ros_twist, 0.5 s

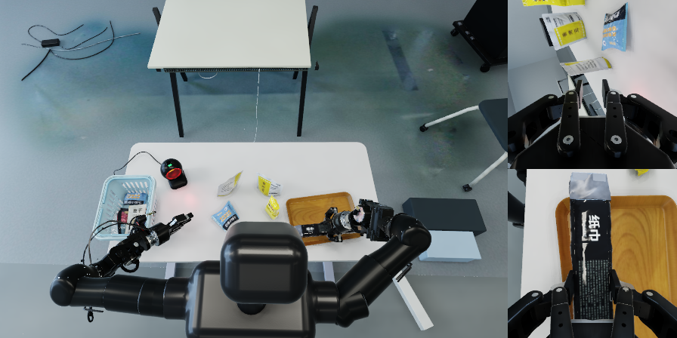R 325 -294 81, 10 34 -93, 99 8 13, 46. L 333 260 147, 64 -64 -43, -15 44 -88, 29. Camera -92 -5 1313, 49 1 -87, 3 -100 0

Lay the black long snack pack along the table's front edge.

right_twist: {linear: {x: -0.042, y: 0.244, z: -0.014}, angular: {x: 0.04, y: 0.05, z: 0.03}}
right_gripper: {position: 0.000}
left_twist: {linear: {x: 0.000, y: 0.000, z: 0.000}, angular: {x: 0.00, y: 0.00, z: 0.00}}
left_gripper: {position: 0.029}
